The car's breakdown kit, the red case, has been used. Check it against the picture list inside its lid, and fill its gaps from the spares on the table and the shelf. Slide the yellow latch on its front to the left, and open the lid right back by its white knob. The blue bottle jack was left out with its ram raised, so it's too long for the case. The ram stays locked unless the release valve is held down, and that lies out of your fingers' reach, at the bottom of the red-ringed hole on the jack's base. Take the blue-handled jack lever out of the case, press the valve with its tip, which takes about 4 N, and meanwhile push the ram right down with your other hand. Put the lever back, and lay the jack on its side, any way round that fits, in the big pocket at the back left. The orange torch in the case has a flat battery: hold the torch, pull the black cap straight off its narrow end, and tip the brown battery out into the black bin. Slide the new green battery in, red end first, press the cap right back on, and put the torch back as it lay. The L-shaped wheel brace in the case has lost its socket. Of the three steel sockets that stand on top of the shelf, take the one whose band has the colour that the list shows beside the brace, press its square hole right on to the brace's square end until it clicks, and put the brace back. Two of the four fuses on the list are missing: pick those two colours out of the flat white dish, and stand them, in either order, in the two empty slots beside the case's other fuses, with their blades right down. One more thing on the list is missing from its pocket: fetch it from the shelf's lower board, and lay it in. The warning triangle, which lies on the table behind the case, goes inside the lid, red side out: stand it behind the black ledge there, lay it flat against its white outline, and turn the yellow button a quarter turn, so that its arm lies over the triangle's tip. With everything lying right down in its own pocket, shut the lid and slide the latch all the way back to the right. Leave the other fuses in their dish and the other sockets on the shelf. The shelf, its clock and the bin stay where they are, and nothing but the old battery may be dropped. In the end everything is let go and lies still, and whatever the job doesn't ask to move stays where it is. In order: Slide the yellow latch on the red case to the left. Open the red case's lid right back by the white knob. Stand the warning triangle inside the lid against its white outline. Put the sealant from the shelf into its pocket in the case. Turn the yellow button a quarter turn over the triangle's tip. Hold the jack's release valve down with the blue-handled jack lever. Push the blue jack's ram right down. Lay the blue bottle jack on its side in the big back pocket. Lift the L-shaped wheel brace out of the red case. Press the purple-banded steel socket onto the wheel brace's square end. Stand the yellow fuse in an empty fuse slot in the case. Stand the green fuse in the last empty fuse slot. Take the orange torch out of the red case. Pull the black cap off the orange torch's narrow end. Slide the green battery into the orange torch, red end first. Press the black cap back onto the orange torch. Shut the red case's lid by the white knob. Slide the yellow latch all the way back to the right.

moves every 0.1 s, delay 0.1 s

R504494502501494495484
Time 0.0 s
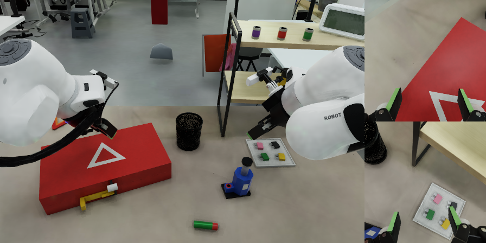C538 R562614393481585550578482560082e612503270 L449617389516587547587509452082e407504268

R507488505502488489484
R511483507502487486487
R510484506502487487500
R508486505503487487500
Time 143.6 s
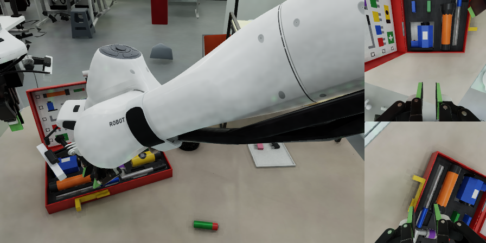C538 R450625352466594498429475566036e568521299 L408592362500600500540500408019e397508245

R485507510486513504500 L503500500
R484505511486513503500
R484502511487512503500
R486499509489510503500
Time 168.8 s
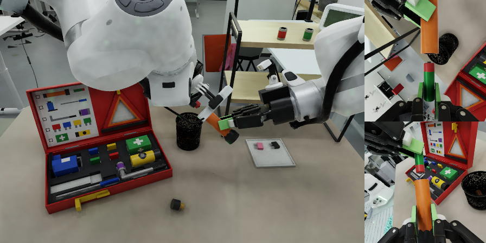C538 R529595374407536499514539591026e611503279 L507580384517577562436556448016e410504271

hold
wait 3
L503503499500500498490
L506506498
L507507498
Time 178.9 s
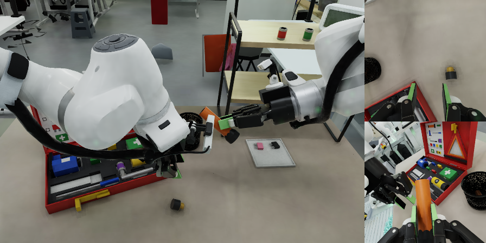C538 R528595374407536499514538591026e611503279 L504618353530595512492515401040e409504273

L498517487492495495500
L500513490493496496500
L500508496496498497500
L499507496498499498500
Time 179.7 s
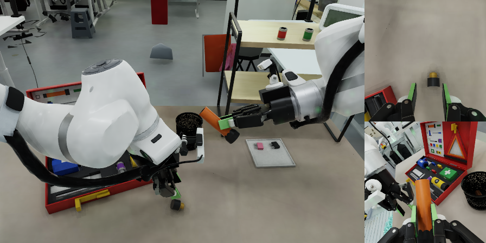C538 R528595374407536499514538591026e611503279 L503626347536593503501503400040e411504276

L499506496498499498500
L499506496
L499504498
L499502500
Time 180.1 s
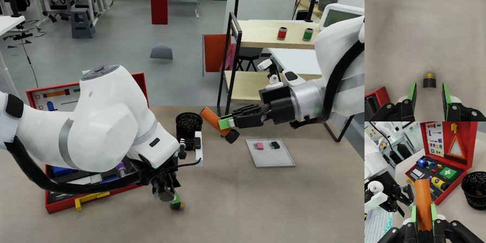C538 R528595374407536499514538591026e611503279 L503628345537593501501501400040e411504276

hold
hold
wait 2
L500509500
L500515500499499500500
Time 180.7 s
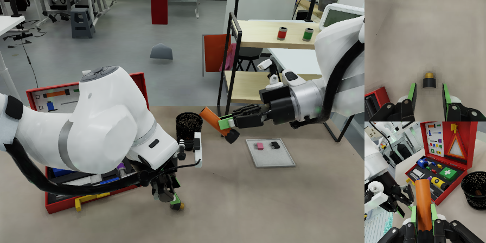C538 R529595374407536499514538591026e611503279 L503629345537593501502501400040e412504277

L500518500
L500512501
L500508500
L500508500
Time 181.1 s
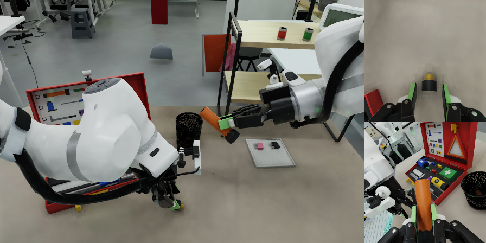C538 R528595374407536499514538591026e611503279 L502635345537593501502500400040e416505279

L500508500
L500507500
L500507500
L501505500
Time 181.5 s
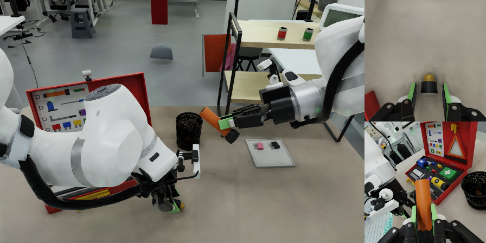C538 R529595374407536499514538591026e611503279 L502638345537593501502500400040e418505280

L501502500
L501500501
L500500500500500500460
L499501500500500500460
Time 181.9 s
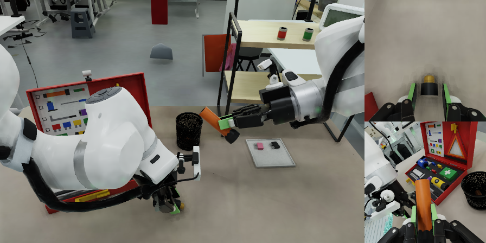C538 R529595374407536499514538591026e611503279 L503639345537593501502500400039e419506280

L500500500500500500462
L500500500500500500470
L500500500500500500474
L500500500500500500474
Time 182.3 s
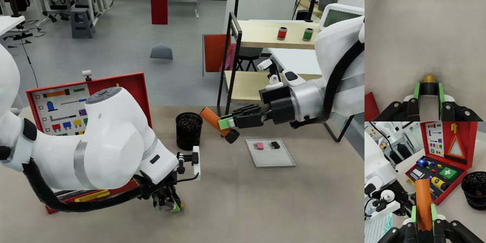C538 R529595374407536499514538591026e611503279 L503639345537593501502500400026e419505280

L500485500500500500474
L500470500
L499472499
L491476503502503501490
L487478508506506501490
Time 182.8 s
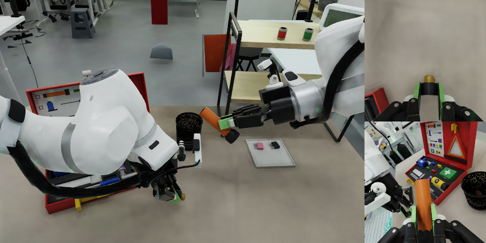C538 R529595374407536499514538591026e611503279 L503630346538593501501501400026e411504276

L487472509506506500490
R492501497497498501490 L483473508506507501490
R484502493495495501490 L483477511509509502490
R481504494494494501490 L483475513509508501490
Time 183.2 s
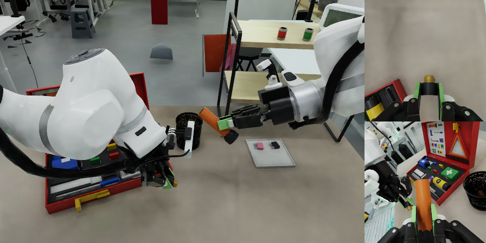C538 R526595372406535495510542590026e611504281 L497618351537593508489513401026e402504271

R482504495494494501490 L480473512508508501490
R483503493494494502490 L480474513509509501490
R482503493494495502490 L481475513509508501490
R482504494494495502490 L482475512508509501490
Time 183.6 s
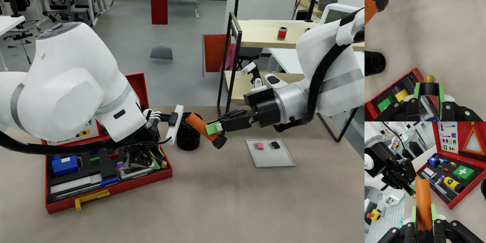C538 R519596369406532486503549587026e608504287 L490609356537592514479524405026e395505265

R481503494494494502490 L481474512509510501490
R482503494494494502490 L482474513509508501490
R479504494493494502490 L481474512510509501490
R478504492492493502490 L482476512511511502490
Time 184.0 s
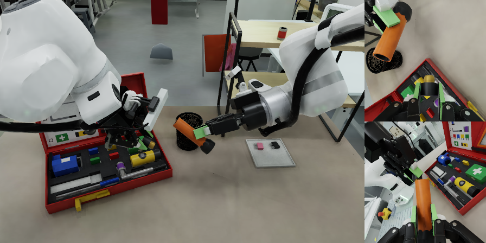C538 R511598365407527474494557582026e604506295 L483597361539589522464537414026e387507259

R483503495495495501490 L486483509507508501490
R484503496495495501490 L490490505507507501490
R485501494495495502490 L496494503508508501490
R483503493494494502490 L495493503508508500490
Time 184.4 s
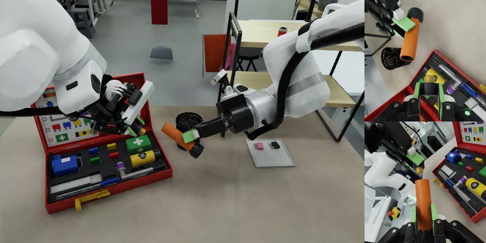C538 R505599363409523466487563577026e601508300 L479591364540587527454545423026e383508256

R490504498497497501490 L496496501505505500490
R493499498497497501490 L498498501
R493499497496497501490
R491502497496496501490
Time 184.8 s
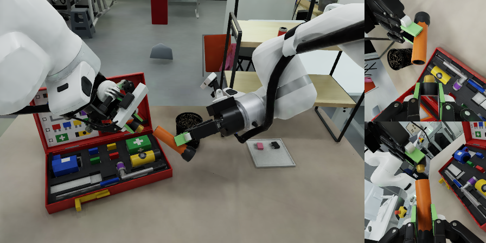C538 R500599360410518459481567572026e598511305 L478590365542586530450549429026e381509255

R492503498496496501490
R493500498496497501490
R494500498497497501490
R494501498497497501490
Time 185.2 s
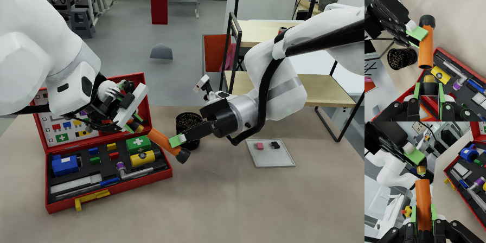C538 R497600359412515455477570568026e596513309 L478590365542586530450549429026e381509255

R496501499498498500490
hold
hold
hold
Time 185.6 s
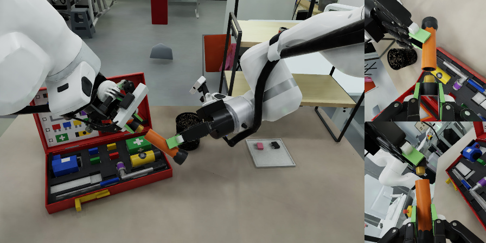C538 R496600359413514453476571566026e595514310 L478590365542586530450549429026e381509255

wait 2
L504503499500500501490
L508505499501500502490
L507505500
L505503501
L502501500
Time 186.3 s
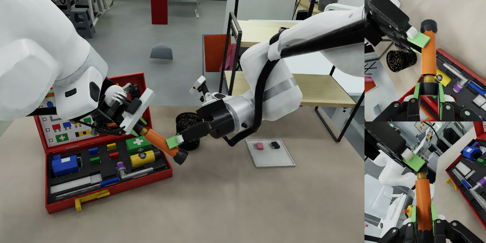C538 R496600359413514453476571566026e595514310 L480592365540586531449549429026e383508256

L504502499
L505503499
L505503500
L505503499
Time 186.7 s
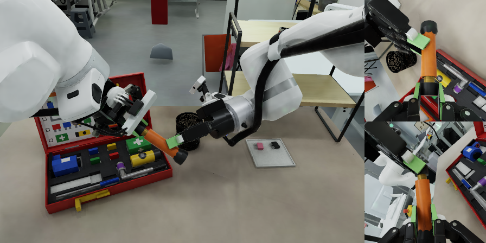C538 R496600359413514453476571566026e595514310 L481592364540586531449549429026e384508256

L505503499
L506503498
L506504498
L507504497
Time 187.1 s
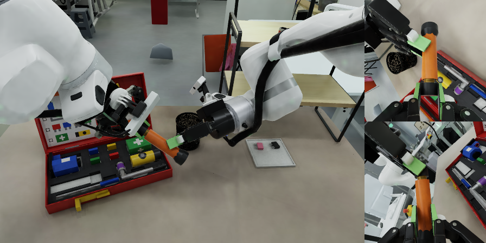C538 R496601359413514453476571566026e595514310 L482593364540586531449549429026e384508257

L505503498
L503502499
L502502499
L502502499
L502502499
L502502499
L502502499
L502501499
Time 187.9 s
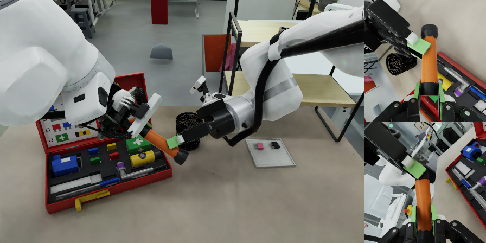C538 R496601359413514453476571566026e595514310 L483593364540586531449549429026e385507257

L502501499
R499498500 L502501499
R499498500 L502501499
L502501499
L502501499
L501501499499500500514
L501501499499500500512
L501500499499500500512
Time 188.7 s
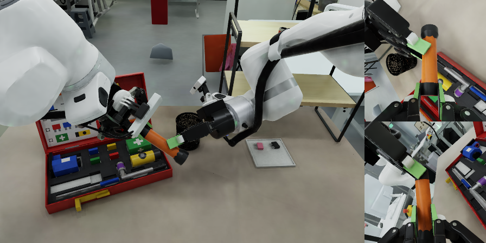C538 R496600359413513453476571566026e595514310 L483594364540586531450549429031e385507257

R501503500 L500499500500500500507
R504506499 L488489504
R503503499 L479483503
L476479507499496499506
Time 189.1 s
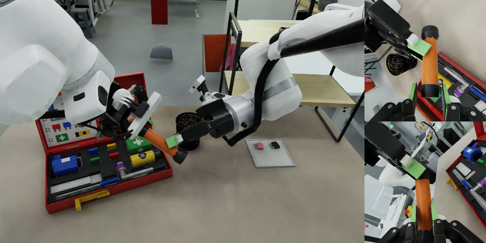C538 R496600359413514453476571566026e595514310 L480591364540586531450549429038e384508256

L482480510498491498506
L490485515497486496500
L493487516496483495500
L493489517496482495500
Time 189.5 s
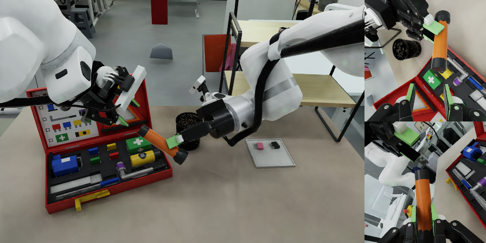C538 R496600359413514453476571566026e595514310 L474584369540585535467548419044e383509252

L493489518496482495500
L492488518497482495500
L490489518497482495500
L489491517497481496500
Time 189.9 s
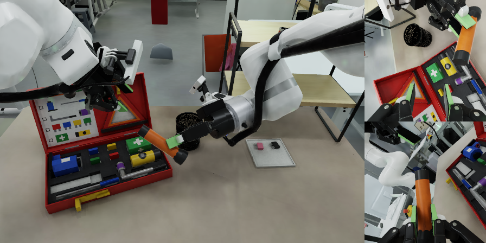C538 R496600359413514453476571566026e595514310 L471579377537584541494546411044e387508251

L489492517496481496500
L488492517497481496500
L486493517497482496500
R498506499503498499490 L485495517497482496500
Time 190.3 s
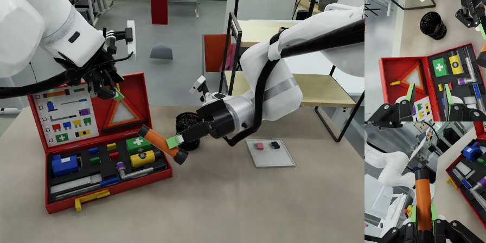C538 R496600359413514453476571566026e595514310 L466576383531584546522541411044e393507251

R496512498507497497490 L485496517497481496500
R485514500510496495490 L485496518498481497500
R475511501511496494490 L485496517498481497500
R471510502512496494490 L485498517498481496500
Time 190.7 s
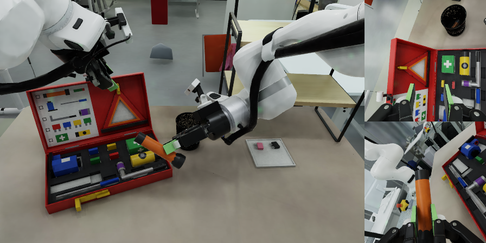C538 R491605358416525451476563573026e593514310 L459575390523584550548535419044e398506252

R473511503512496494490 L485499517498481496500
R475511503512496494490 L485500517499481497500
R474510503512496494490 L485500518499481497500
R473511502512496494490 L485501518499481496500
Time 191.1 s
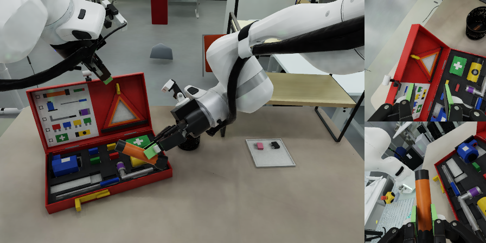C538 R481609358422540452475551582026e588516310 L453575397514584553570529435044e403505254

R474511502511496494490 L485501518499481496500
R474510504511496494490 L485502518500481497500
R473510504512496494490 L486502518500481497500
R473510503512496494490 L486503518500481496500
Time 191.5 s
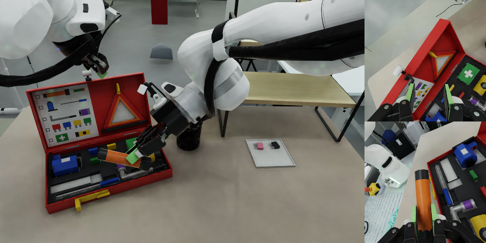C538 R470614359429553455473538588026e582518310 L447576403504584554587523457044e408504258

R473511502512496493490 L485503518500481496500
R474511503512496494490 L487503516500481496500
R473510504512496494490 L489502514500481496500
R473510504512496494490 L492501511500481495500
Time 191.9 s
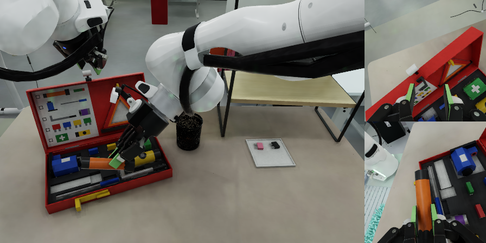C538 R460618359436566461469525592026e576521310 L442578410496584554597516483044e411504264

R473510504512496494490 L493501509500481495500
R473509504512497494490 L494501508501481495500
R474509504512497494490 L494501508501481496500
R484505503507498496490 L496500505500489498500
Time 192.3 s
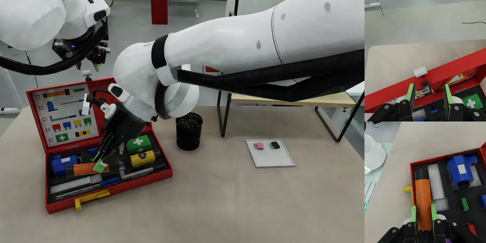C538 R449622360444577470465511593026e569525309 L439579413488584553599508510044e413504267

R486505502506498497490 L497500504500491498500
R488505505507498497490 L496500504501489497500
R482505503507498497490 L495501504500488498500
R487503500504499498490 L498500504500493499500
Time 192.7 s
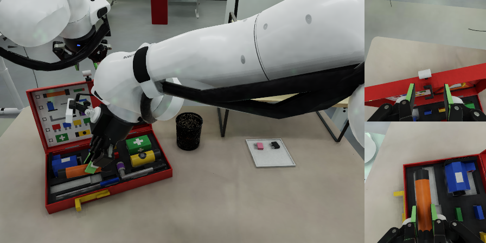C538 R443625359448582475462504592026e565528309 L438579414484584551597504524044e414504269

R493502503503500499490 L497499503500495499500
R493500504 L497499502501494498500
R489502500502500499490 L497500502500494499500
R490503501 L498500503500495499500
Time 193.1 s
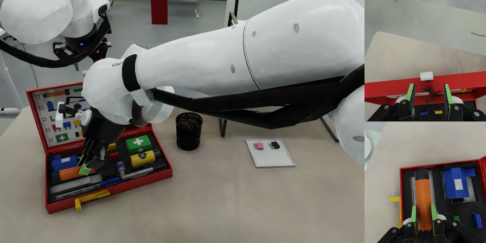C538 R441626360449583476461503592026e563530309 L437579415482585550595502531044e414504271

R492502502502500499490 L498500503500494499500
R492500502502500499490 L497499503500494499500
R491501501502500499490 L498499502500495500500
R494501501 L498499502
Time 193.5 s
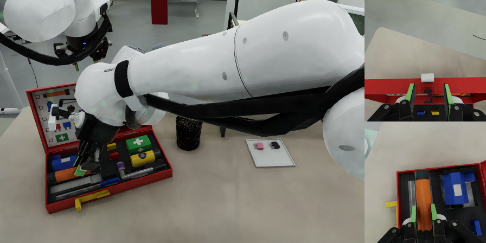C538 R438627360451584478461501592026e560533309 L437579416480585549592500538044e414504273

R498499501 L498500501
R500498501
R499498500
hold
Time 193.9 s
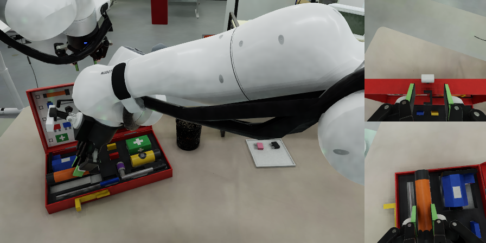C538 R437627360451584478461501592026e560533309 L437580416479585548592500539044e414504273

hold
hold
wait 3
R500507500
R500513500
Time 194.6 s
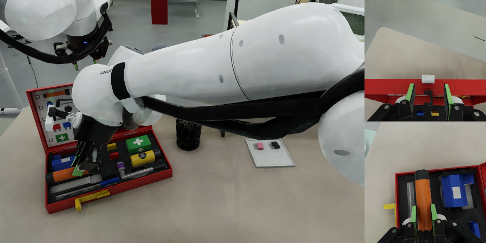C538 R437627360451584478461501592026e559534309 L437579416479585548592500539044e414504273

R499513500
R498510500500500502490
R498506500
R500509500
